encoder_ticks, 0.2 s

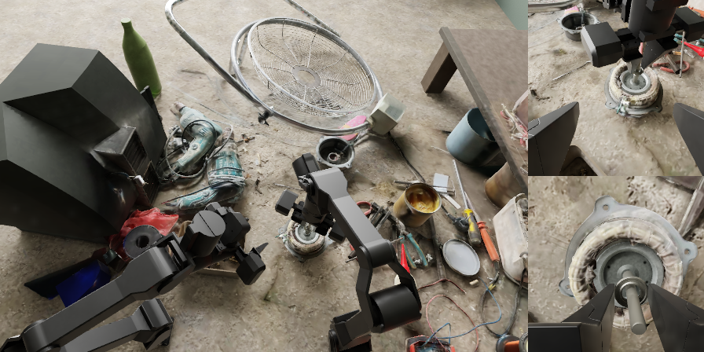R joints 21 91 71 -67 2 45, 272 -134 113, 6 -2 -100, -41 -91 -1, 22. L joints -48 48 42 -26 0 -1, 195 8 217, 56 -64 -53, -75 -66 1, 71. Camera -85 -18 898, 54 2 -84, 7 -100 3
2288,3085,2861,1283,2075,2563,22,1499,2592,2526,1751,2052,2042,71

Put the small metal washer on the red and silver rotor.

2286,3090,2834,1314,2073,2564,16,1499,2592,2526,1751,2052,2042,70
